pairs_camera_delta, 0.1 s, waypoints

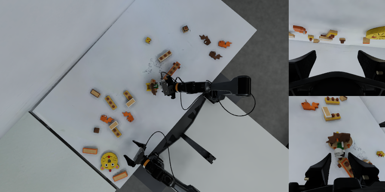R 115 -57 1255, -60 -7 80, -25 -93 -27, 50. L -87 327 1237, -74 -47 48, -52 85 4, 100. Camera 1340, 0 -4 -100

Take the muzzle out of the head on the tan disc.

R: position x=-12 y=-2 z=+14 rotation rx=-0.2 ry=-0.1 rz=+0.6 grip=+2 | L: position x=+0 y=+0 z=+0
